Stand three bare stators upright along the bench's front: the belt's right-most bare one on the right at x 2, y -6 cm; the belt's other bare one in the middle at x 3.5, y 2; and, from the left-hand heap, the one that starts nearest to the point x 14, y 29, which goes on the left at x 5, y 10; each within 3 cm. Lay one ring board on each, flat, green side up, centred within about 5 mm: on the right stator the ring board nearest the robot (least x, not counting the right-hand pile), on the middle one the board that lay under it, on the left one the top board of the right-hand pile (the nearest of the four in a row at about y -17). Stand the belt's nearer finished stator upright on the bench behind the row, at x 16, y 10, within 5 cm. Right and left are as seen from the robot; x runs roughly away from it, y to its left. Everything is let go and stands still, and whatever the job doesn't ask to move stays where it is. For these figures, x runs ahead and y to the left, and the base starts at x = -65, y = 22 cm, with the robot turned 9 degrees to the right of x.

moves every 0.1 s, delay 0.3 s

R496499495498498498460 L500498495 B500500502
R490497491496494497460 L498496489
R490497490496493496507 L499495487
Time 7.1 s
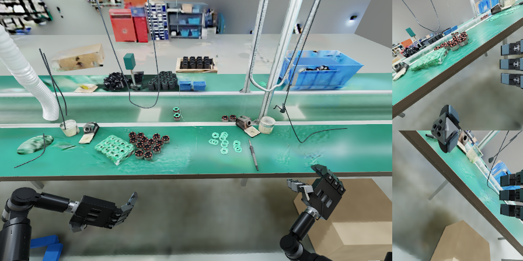C541 R619686375481575563402491482114e613647265 L397699358471535589595503530114e382647268 E500541

R490497490496494496500 L498495487
R491498492497495497500 L498496489
R490498492497494497500 L498496489
R489497490496494496500 L499495488
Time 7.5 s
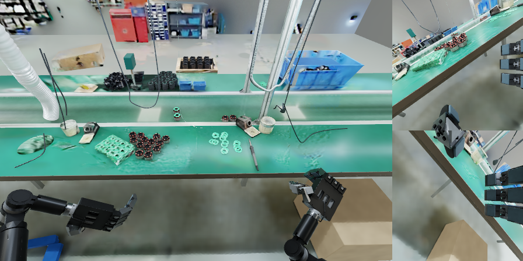C541 R617685371482580558403495476075e619647261 L398697354471535589595503530114e382647265 E500541

R489497489496494496500 L499495487
R488497490496493496500 L498495487
R490497492496494497500 L498496489
R490497491496495497500 L498496489e492499487
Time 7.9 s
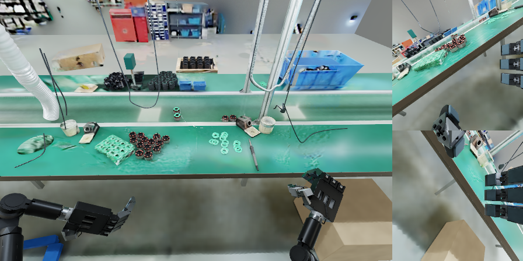C541 R614683368482584552405499469075e625646256 L398694349471535589595503530114e382648261 E500541

R490497490496494496500 L498496488e491498485
R489497490496493496500 L498495487
R489497490496494496500 L498495487
R491497491497495497500 L499496490
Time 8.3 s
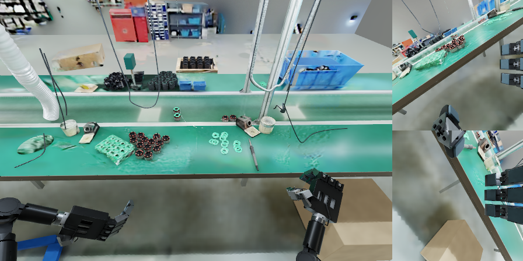C541 R610682364483588545407502462075e630644252 L398692344471536589595503530114e382648256 E500541

R491497491497495497500 L499496490
R490497490496494496500 L498495488e490497485
R489497490496493497500 L498495487e487496483
R489497490496494497500 L499495487
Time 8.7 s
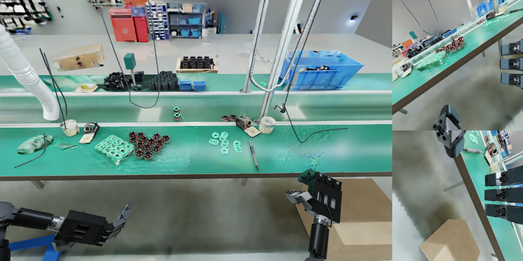C541 R607681360485591539411505455075e636642249 L398690339471535589595503530114e381647251 E500541

R491497491497495497500 L499496489
R490497491497494497500 L498496489
R489497490496494496500 L498495488e490495485
R489497490496494496500 L499495488e487494484
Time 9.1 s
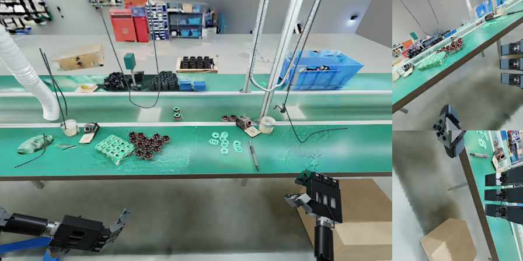C541 R603679355487594533415507447075e641639246 L398687334471535589595503530114e378646245 E500541

R489497490496494496500 L499495487
R491497491496495497500 L498496489
R491497491497495497500 L498496490
R490497490496494496500 L498495488e488493485
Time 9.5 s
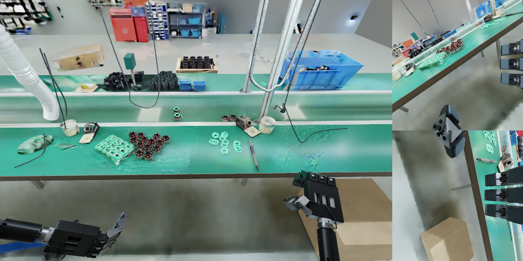C541 R600678351491596526420509440075e645637245 L398685329471535589595503530114e376645240 E500541

R489496490496493496500 L498494487e485491482
R489496490496494497500 L499495487
R491497491497495497500 L499496489
R490497491497494497500 L498496489
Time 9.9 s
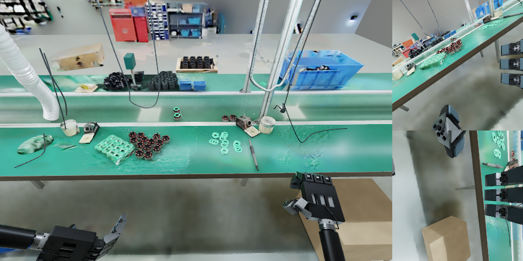C541 R596676347495598520426509433075e649634243 L398683324471536589595503530114e374643234 E500541

R490497490496494496500 L498495488e487490484
R490497490496494496500 L498495488e484488483
R489496490496494497500 L498494487
R490496491496495497500 L499495489
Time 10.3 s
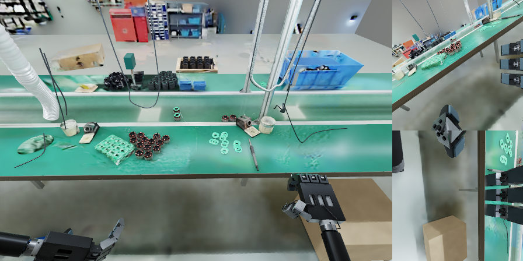C541 R593675343499599514432510427075e653632242 L397680319471535589595503530114e372641229 E500541

R491497491496495497500 L499496490
R489497490496494497500 L498495488e487487484
R489497490496494496500 L498495487e483484482
R489496489496494496500 L498495487
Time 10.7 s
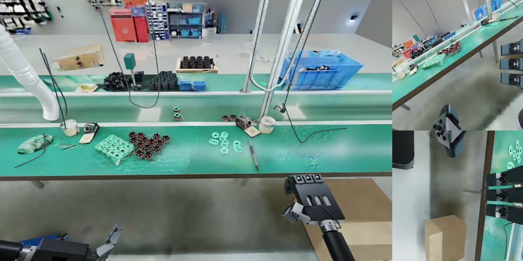C541 R590673339504600508438509422075e655630241 L398678314471535589595503530114e369637223 E500541

R491496491497495498500 L498496490
R491497491497495498500 L498495490
R491497492497494497500 L499495489e487485486
R490496492497495497500 L499496490e484483486
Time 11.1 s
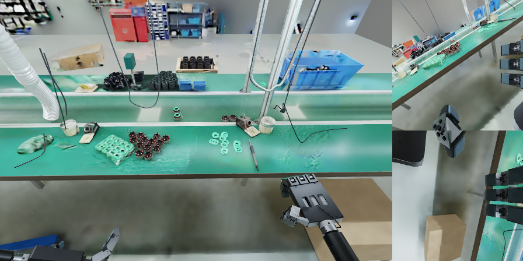C541 R586672335509600502445507417075e657628240 L397676309471536589595503530114e365632217 E500541

R492497493497496497500 L498497491
R492497493497496498500 L498496492
R492497493498496499500 L498497493
R494498495498497499500 L498498494e487486492
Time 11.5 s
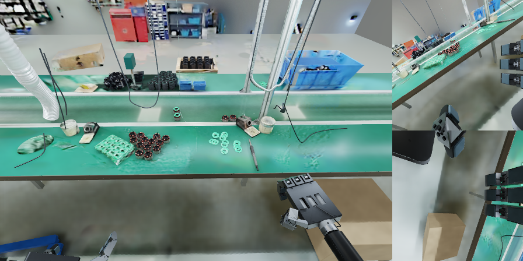C541 R584671332515599499452506413075e658627240 L397673304471536589595503530114e362627212 E500541

R495498496498497498500 L499498495e483484492
R494498496498497499500 L498498495
R494498496499498499500 L498498495
R495498497499498499500 L499498496
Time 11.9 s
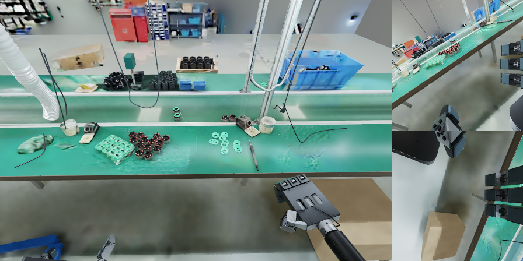C541 R581670329518598496456504410075e658627239 L397672302470535589595503531114e360624208 E500541

R495498497499498500500 L499498496e488488495
R496498497499498499500 L498499497e485485495
R496499497 L498499496
R496499497499498500500 L499499497
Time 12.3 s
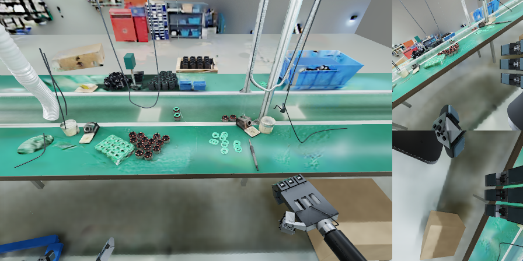C541 R580670328520598494459503409075e657627239 L397671299471536589595503530114e358621206 E500541

R496498498 L499499498
R496498498499498500500 L498499498e489489498
R497499498 L498499498e486487498
R496499498 L498500498
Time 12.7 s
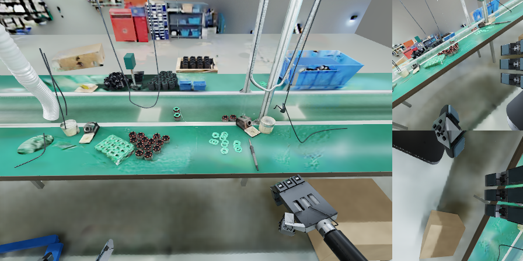C541 R579669326522597493461502408075e657627239 L397670298471536589595503530114e355617205 E500541

R497498499500499499500 L499500498
R497499499 L499499498
R496499499499499500500 L498499498e490490499
R496498498 L498499499e488488499
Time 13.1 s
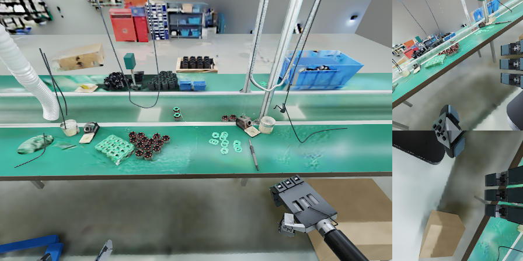C541 R578669326523597492462501407075e657627239 L397670297471536589595503530114e352613204 E500541

R496498498500498500500 L498500499
R497499499 L499500498
R497499499499499500500e495502493 L499499498
R497499499e494502493 Le491491500
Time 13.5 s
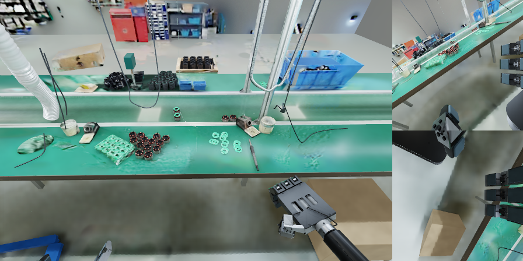C541 R578669325524597491464500407075e657627238 L397669296471536589595503530114e350611203 E500541

R497499499 Le491492501
R498499500
hold
R498499500
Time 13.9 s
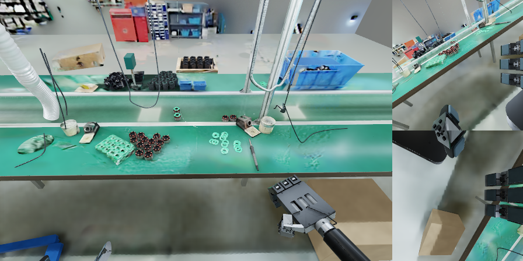C541 R577669325525596491465500406075e656628237 L397669295470536589595503531114e348609202 E500541

R498499500
hold
hold
hold
hold
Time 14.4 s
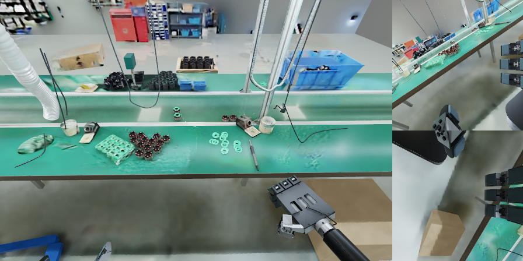C541 R577669324525596491465500406075e656628237 L397669295471535589595503530114e347608203 E500541

B504503500
B508505500
B513508500
B515510499
B517510499
B517511500
B517511500
B517511500
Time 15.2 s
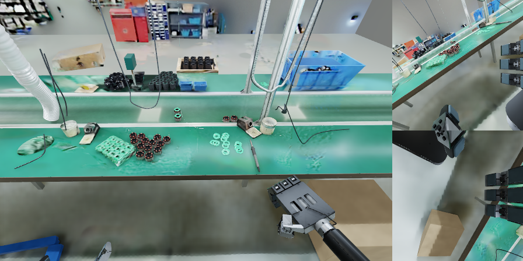C541 R578668326525596491465500406075e657627239 L398668297470535589595503530114e349607204 E500541

B517511500
B517510500
B516510499
B516510499
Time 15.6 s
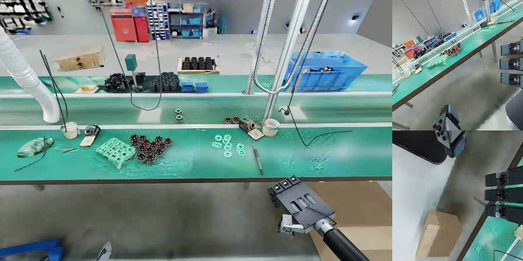C542 R576669323525596491464500407075e654628235 L396670296472535589596503529114e346609204 E500541

B516510500
B517511500
B517511500
B517511500
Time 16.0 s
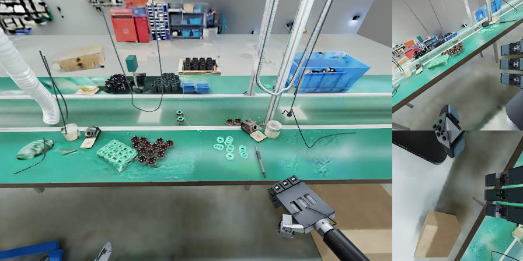C541 R577669324525596491466500406075e657628238 L398670293470535588595503531114e349609200 E500541

B517511499
B517510499
B517510499
B517510500
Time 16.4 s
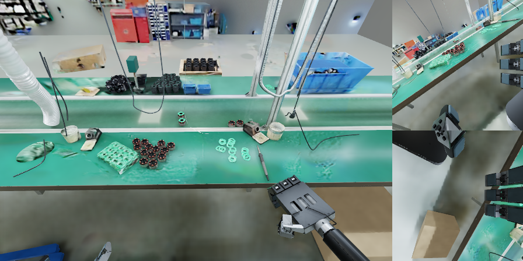C541 R578670323525596491465500406075e658629236 L399670293470535589595503531114e350609200 E500541

B516511500
B516511499
B516511499
B517511500
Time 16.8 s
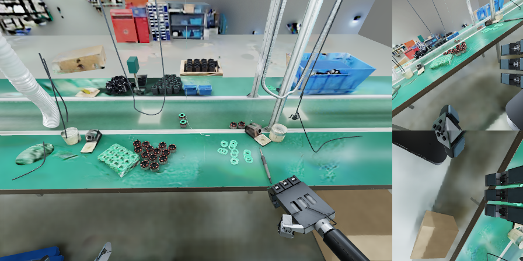C541 R579668326525596491467500406075e660628241 L400669294469535588595503532114e352608200 E500541

B517510500
B517510499
B517510499
B517511500
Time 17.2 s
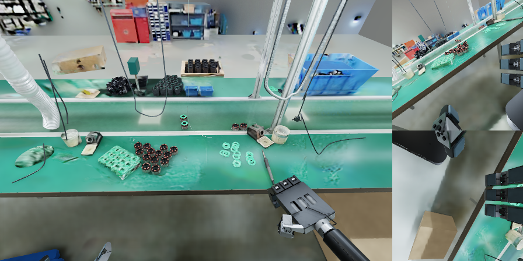C541 R578670327525596491465500406075e657629240 L398671298471535589595503530114e348610206 E500541

B517511500
B517511500
B516511499
B516510499
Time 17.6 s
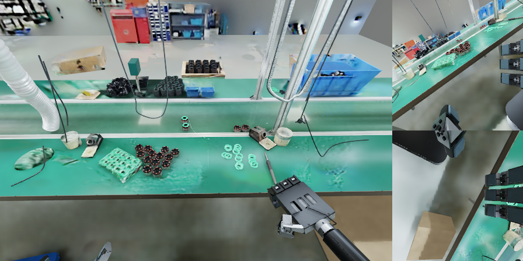C542 R579671323525596491467500406075e659630237 L400672291469535588595503532114e352611197 E500541

B516510499
B517510500
B517511500
B517511500
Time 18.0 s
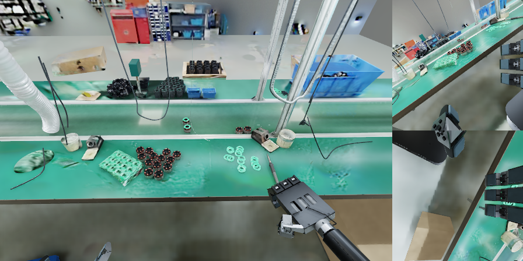C542 R576669322525596491465500406075e655628235 L396670293471535589595503530114e347609200 E500541

B517511500
B517511499
B517510499
B516510500
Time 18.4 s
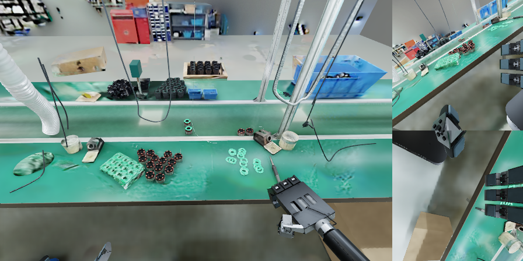C541 R576667324525596491466500406075e656627237 L397668293470535588595503531114e348607200 E500541

B516510500
B516511499
B517511499
B517511500
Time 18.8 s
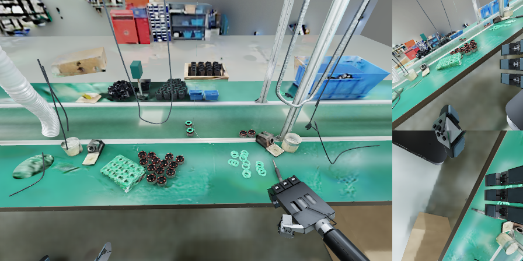C541 R576671327525596491467500406075e656631241 L397672295469535588595503532114e349611201 E500541

B517511500
B517510499
B517510499
B517510499
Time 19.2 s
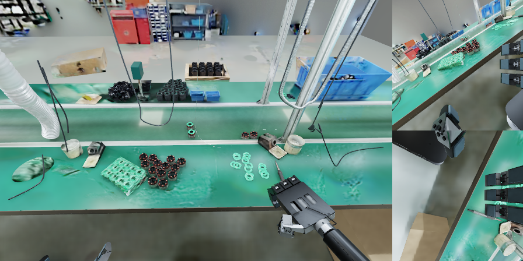C541 R577672325525596491465500406075e656632238 L397673297471535589595503530114e347612204 E500541

B517511500
B516511500
B516511500
B516511500
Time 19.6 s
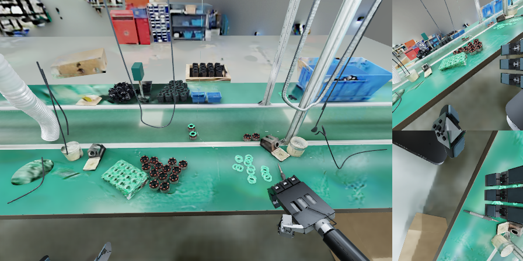C541 R576668324525596491465500406075e655628237 L396669294470535589595503531114e347608201 E500541

B517510499
B517510499
B517510499
B517511500
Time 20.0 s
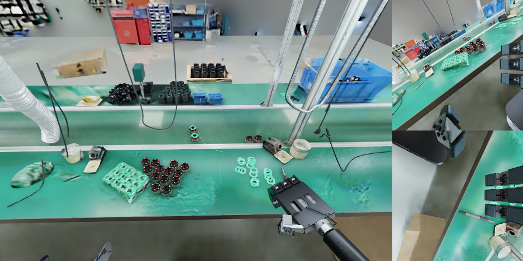C541 R579667326525596491467500406075e660627240 L400668293469535588595503532114e352607199 E500541

B517511500
B517511500
B517511500
B516511499
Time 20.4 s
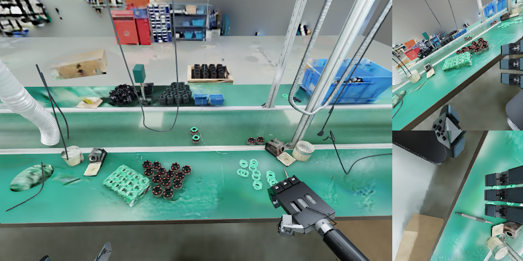C542 R581671323525596491466500406075e660630236 L401672293470535589595503531114e352611200 E500541

B516510499
B516510499
B517510500
B517511500
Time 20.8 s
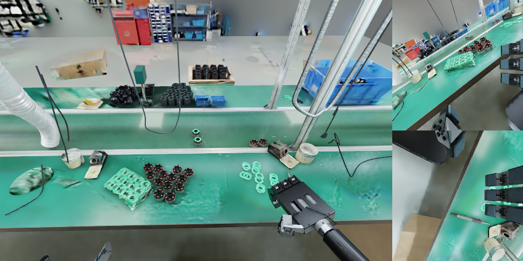C541 R575670322525596491466500406075e654629235 L395671292470535589595503531114e346610199 E500541

B517511500
B517511499
B517511499
B517510500
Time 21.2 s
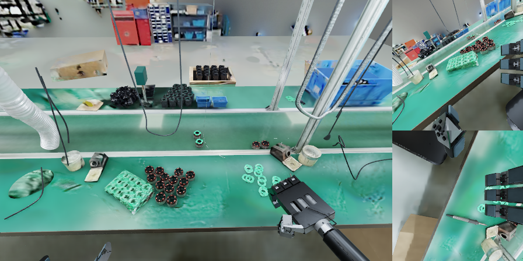C540 R576668325525596491466500406075e656627239 L397668294470535588595503531114e348607201 E500541

B517510500
B516510499
B516511499
B516511500
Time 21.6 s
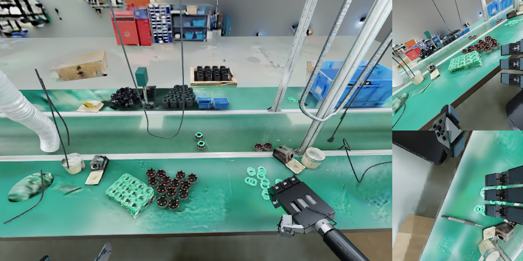C541 R577669324525596491465500406075e656629237 L397670295470535589595503530114e348609202 E500541

B517511500
B517511499
B517510499
B517510500
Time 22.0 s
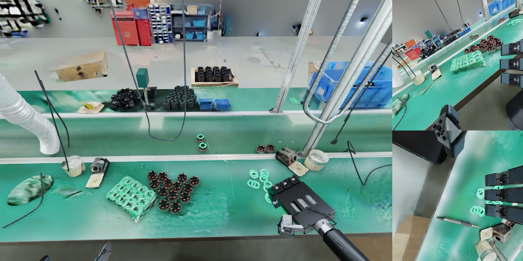C541 R577665322525596491466500406075e657625235 L397666291470535588595503531114e349605197 E500541

B517510499
B517511499
B516511500
B516511500
